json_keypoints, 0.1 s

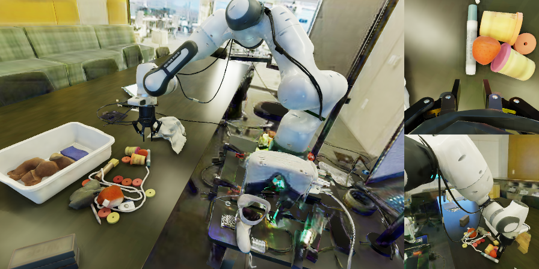R 591 -61 74, -14 22 -97, 85 53 0, 33. Camera 181 650 622, 17 -84 -52, -95 -28 14
{"arm": {"points": [607.9, -87.6, 189.9, 568.7, -75.2, 74.0, 614.1, -47.1, 74.0]}}

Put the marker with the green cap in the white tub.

{"arm": {"points": [608.5, -83.9, 163.5, 569.3, -71.0, 47.7, 615.6, -43.4, 47.6]}}
